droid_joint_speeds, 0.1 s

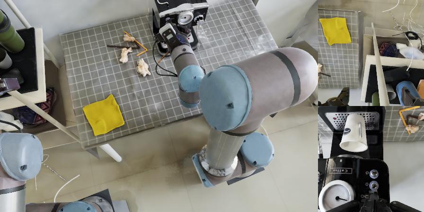R joints 89 -77 142 -229 -97 3, 543 -212 992, 96 -14 -26, 15 99 0, 1. L joints 71 -126 112 -103 -81 -14, 377 357 1158, 48 0 -88, 3 100 1, 88. Camera -25 50 1743, 33 -13 -93, -36 -93 0

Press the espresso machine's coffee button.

[0.00, -0.12, 0.22, -0.12, 0.00, 0.00, 0.54, 0.00, 0.00, 0.00, 0.00, 0.00, 0.00, 0.00]
